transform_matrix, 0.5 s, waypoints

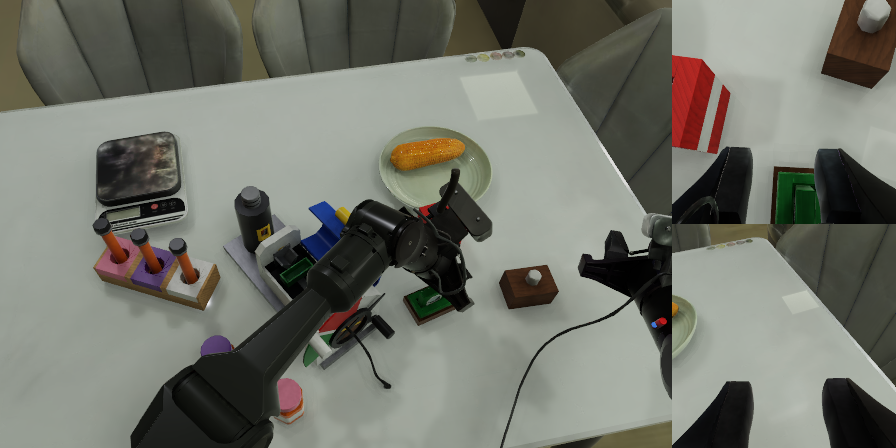R 316 -414 180, 84 -32 -44, -36 -93 -1, 34. L 384 -215 79, 23 -54 -81, -95 -30 -7, 29. Camera 13 7 743, 57 -9 -82, -16 -99 0
right matrix: 0.405 -0.358 0.841 0.316 -0.163 -0.934 -0.319 -0.414 0.900 -0.008 -0.436 0.180; gripper: 0.034
left matrix: 0.208 -0.951 0.228 0.384 -0.787 -0.301 -0.538 -0.215 0.580 -0.068 -0.812 0.079; gripper: 0.029

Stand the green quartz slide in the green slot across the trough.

right matrix: 0.396 -0.354 0.847 0.316 -0.158 -0.935 -0.317 -0.414 0.905 -0.008 -0.426 0.181; gripper: 0.035
left matrix: 0.219 -0.965 0.141 0.364 -0.839 -0.260 -0.477 -0.200 0.498 -0.014 -0.867 0.082; gripper: 0.030
